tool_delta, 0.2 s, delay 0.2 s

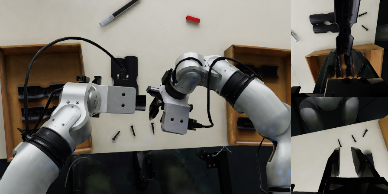R 196 784 62, -18 85 -49, -98 -12 15, 23. L 59 746 92, 28 96 9, -3 11 -99, 32. Camera 847, 21 97 13, 98 -21 0

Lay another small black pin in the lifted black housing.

R488493522518492496499 L466515499490467489489
